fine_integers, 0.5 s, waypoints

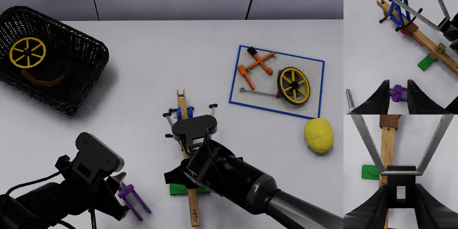R 261 -44 126, 25 -2 -97, 20 -98 7, 26. L 233 118 199, 51 -40 -77, -62 -78 0, 18. Camera 28 14 931, 40 0 -92, 1 -100 0
26115,-4360,12616,30550,3229,3902,2560,23260,11831,19919,26057,-9064,9519,1760

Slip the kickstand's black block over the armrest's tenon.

25244,-2564,12276,31030,1954,4121,0,23188,11808,19931,26042,-8990,9522,1761
